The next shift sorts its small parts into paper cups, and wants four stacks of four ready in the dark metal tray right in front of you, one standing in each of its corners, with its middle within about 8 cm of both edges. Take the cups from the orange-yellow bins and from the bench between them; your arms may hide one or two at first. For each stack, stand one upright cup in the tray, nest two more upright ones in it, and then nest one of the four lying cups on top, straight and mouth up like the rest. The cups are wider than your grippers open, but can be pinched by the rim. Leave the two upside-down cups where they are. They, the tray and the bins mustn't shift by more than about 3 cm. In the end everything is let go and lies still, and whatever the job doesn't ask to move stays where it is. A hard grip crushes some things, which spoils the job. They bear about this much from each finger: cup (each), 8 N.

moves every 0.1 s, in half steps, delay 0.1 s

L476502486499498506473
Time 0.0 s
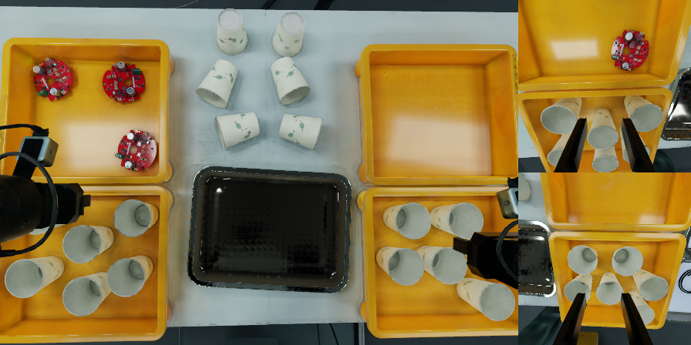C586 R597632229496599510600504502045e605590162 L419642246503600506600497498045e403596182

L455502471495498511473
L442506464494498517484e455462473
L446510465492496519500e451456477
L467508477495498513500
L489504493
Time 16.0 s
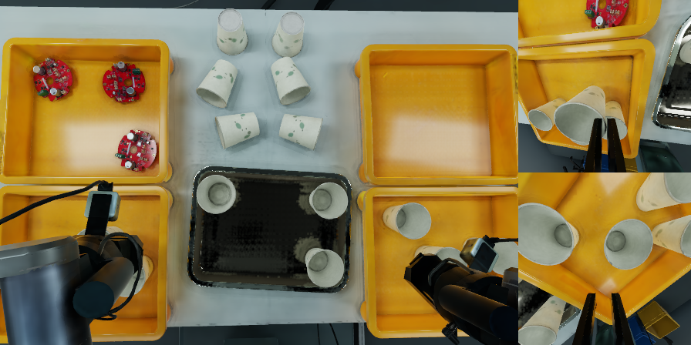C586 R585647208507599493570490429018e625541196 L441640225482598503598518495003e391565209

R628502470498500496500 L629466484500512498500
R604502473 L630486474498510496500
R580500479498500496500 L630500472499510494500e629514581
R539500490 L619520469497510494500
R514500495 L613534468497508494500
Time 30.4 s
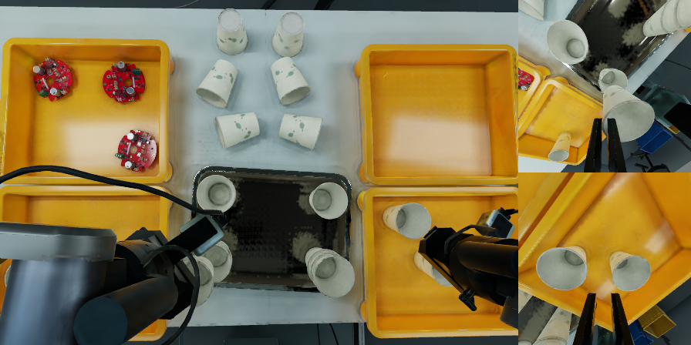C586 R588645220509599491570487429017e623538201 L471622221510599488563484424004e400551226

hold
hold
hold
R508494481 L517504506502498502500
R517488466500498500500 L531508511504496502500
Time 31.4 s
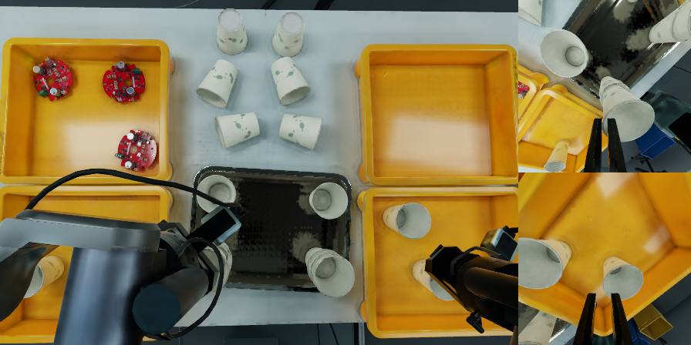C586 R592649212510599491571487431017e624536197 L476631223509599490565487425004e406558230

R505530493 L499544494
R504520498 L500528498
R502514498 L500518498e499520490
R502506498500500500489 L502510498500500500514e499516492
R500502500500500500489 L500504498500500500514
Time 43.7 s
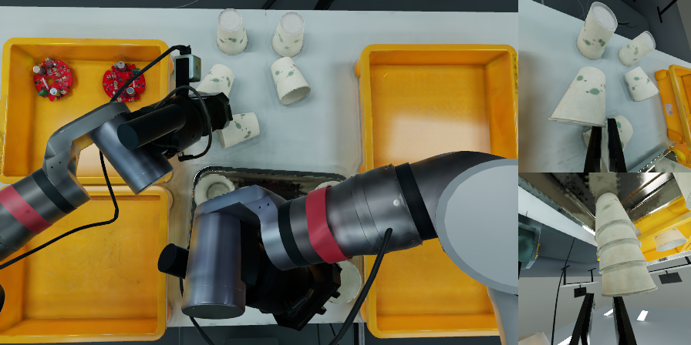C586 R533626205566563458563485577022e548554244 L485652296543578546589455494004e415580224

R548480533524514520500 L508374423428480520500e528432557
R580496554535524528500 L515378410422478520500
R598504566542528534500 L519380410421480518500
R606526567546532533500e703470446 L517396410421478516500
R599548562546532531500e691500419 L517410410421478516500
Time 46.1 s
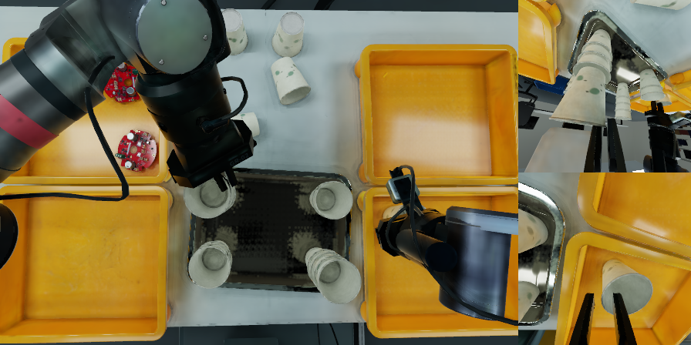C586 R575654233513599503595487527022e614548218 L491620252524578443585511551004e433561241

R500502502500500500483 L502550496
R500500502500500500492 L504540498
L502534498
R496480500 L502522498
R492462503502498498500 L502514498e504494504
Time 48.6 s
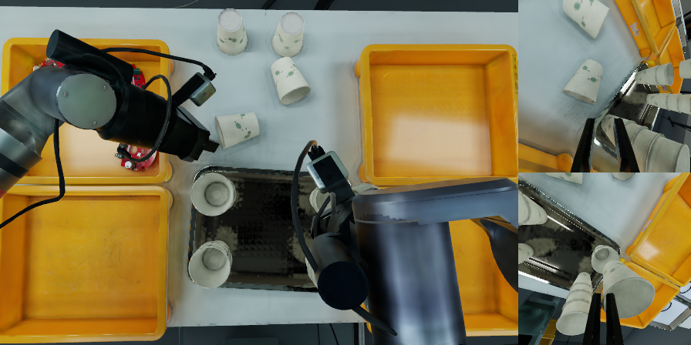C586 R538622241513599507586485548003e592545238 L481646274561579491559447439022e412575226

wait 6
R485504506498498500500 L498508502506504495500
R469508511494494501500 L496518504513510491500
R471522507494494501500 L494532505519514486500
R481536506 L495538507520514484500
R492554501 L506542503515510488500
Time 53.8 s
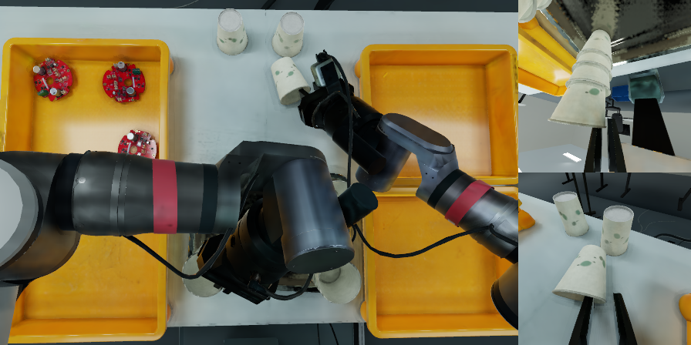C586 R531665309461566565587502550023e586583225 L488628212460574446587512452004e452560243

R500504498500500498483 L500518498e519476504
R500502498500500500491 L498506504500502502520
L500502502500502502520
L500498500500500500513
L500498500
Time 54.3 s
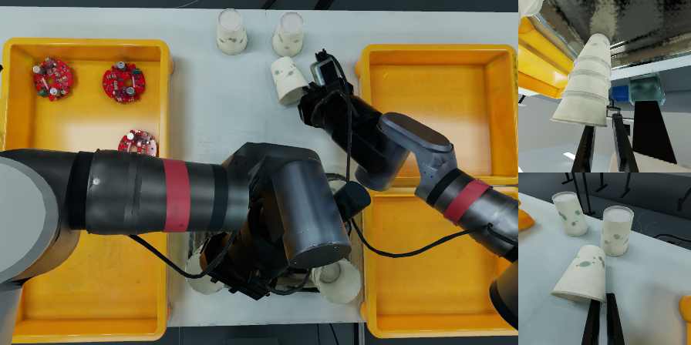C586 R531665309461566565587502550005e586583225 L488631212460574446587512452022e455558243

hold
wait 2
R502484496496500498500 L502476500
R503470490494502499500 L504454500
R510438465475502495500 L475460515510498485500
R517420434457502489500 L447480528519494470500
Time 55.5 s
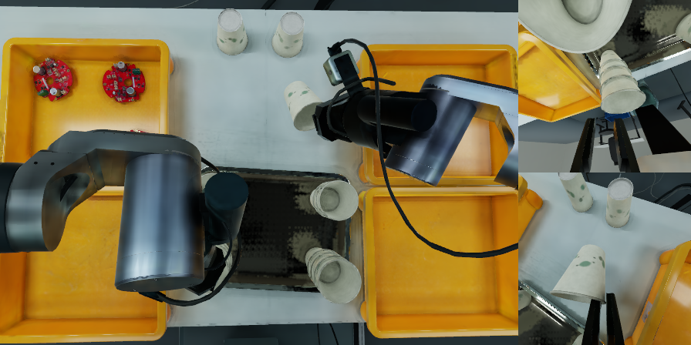C586 R536645291472590533589512543004e595551235 L472624220491591460590491458023e417543237

R521420415446504488500 L408502544529490449522
R523398411440506486500 L375504555531482450513
R523400409438504484500 L384504548525484455500
R525408411438506484500 L411502534515488472500
R523414409440506482500e485490510 L430504525507490489500
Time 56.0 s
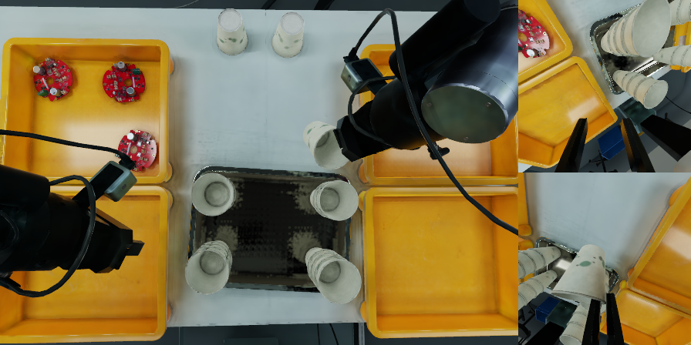C586 R543624268485598484593519531004e595538236 L449624232531593482585464460044e386533208

R520444421450504483500e483508510 L471502511
R513472436460504486500 L488502505
R508494465477504490500
R503500490494502497500
hold
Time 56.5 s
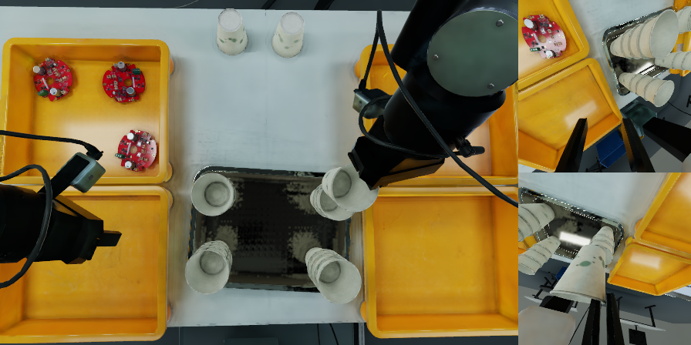C586 R547614253495588452596517521004e591538238 L442624234534593484585462462044e384531203

hold
hold
hold
R504504485492500497500
R507510473485500494500
R509522471485502492500
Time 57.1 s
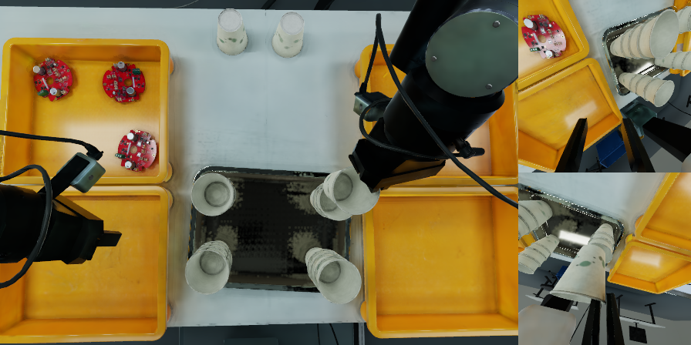C586 R547614251497586449597516521004e591539239 L442624234534593484585462462044e384531203

R507528475487502493500
R504542485492500497500
R499554494
R500554498
R500546500
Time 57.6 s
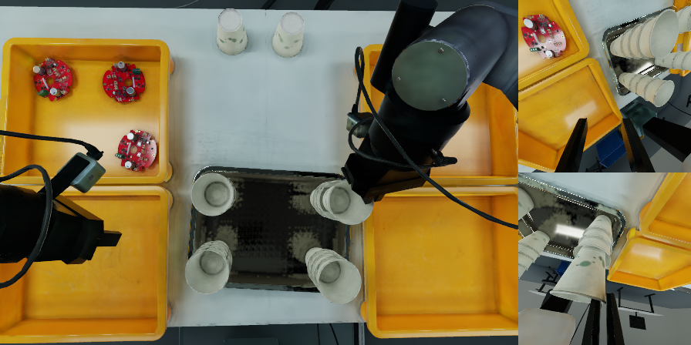C586 R548624247499582443597514519004e588544240 L442624234534593484585462462044e384531203

R500536502
R500532500
R502522500
R502512500
R500504500502500500519
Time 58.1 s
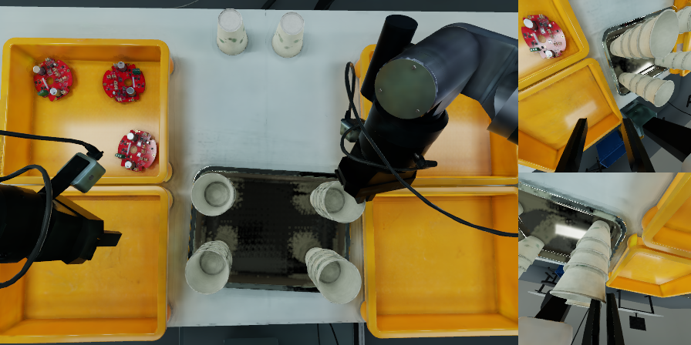C586 R549632247499582443597514519004e586549240 L442624234534593484585462462044e384531203

R500502500502500500519
R500500500500500500513
hold
hold
hold
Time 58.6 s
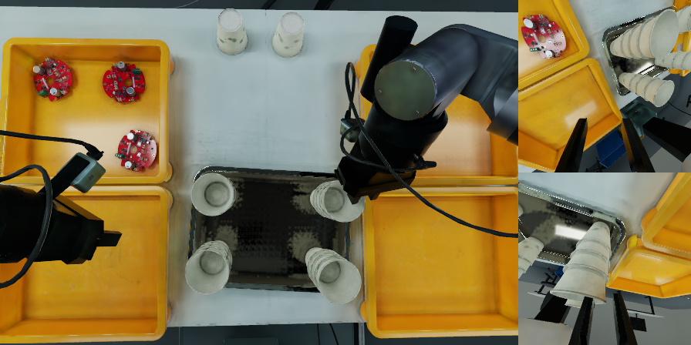C586 R549632247499583444597514519023e586549240 L442624234534593484585462462044e384531203

hold
R504474502
R506448503
R503418528
R499402546
R495400563
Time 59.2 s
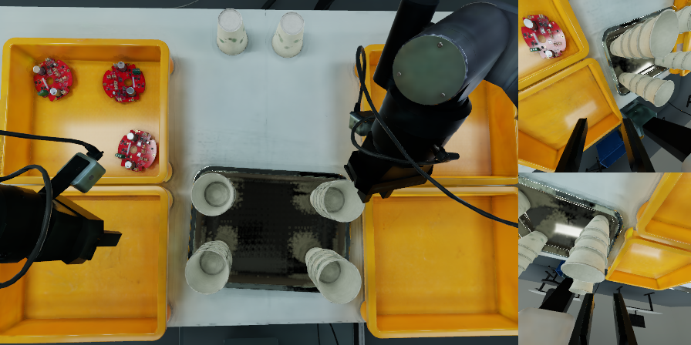C586 R550621250500582442597514519023e587544240 L442624234534593484585462462044e384531203

R493406565
R491430551502500500522
R492448537502500500522
R496474519500500500513
R497490508
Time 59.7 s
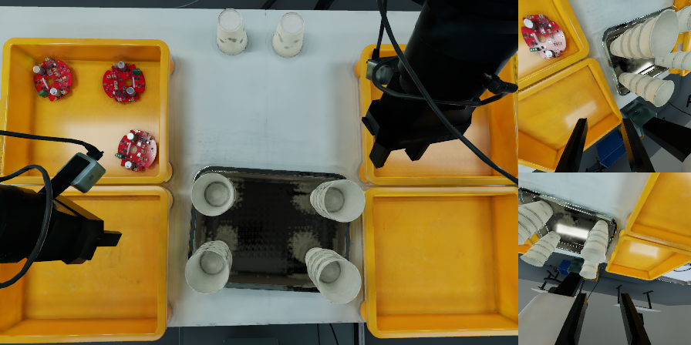C586 R549603262500582443597513519043e580537243 L442624234534593484585462462044e384531203

hold
Re498490500
Re498490500
hold
hold
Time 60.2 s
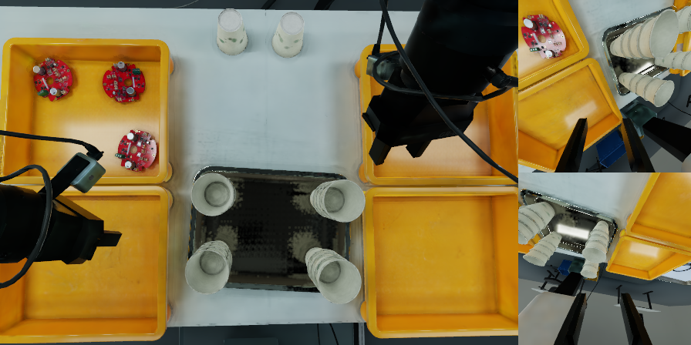C586 R549602262500582443597513519044e579536243 L442624234534593484585462462044e384531203

hold
hold
hold
hold
hold
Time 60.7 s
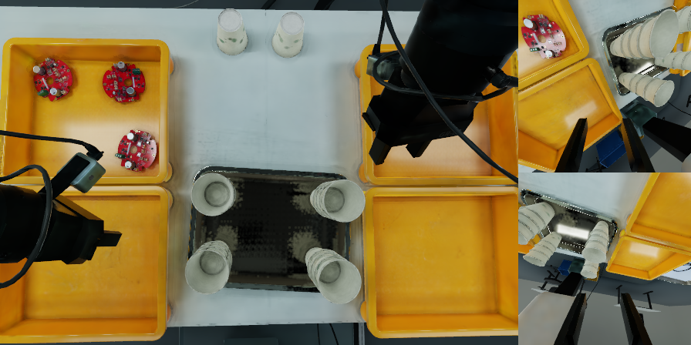C586 R549602262500582443597513519044e579536243 L442624234534593484585462462044e384531203

hold
hold
hold
hold
hold
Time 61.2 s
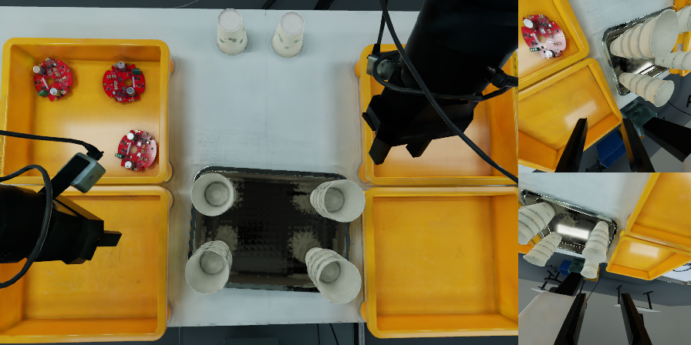C586 R549602262500582443597513519044e579536243 L442624234534593484585462462044e384531203

hold
hold
hold
hold
hold
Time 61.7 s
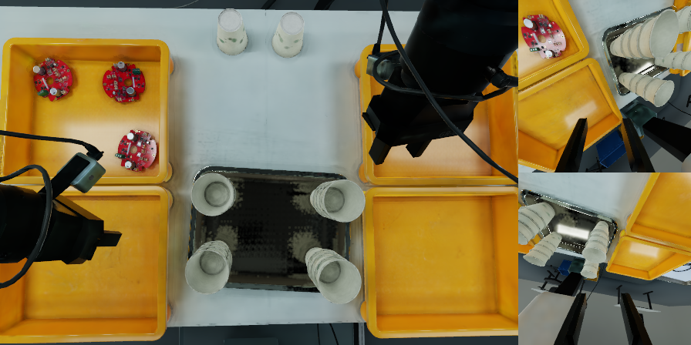C586 R549602262500582443597513519044e579536243 L442624234534593484585462462044e384531203

done
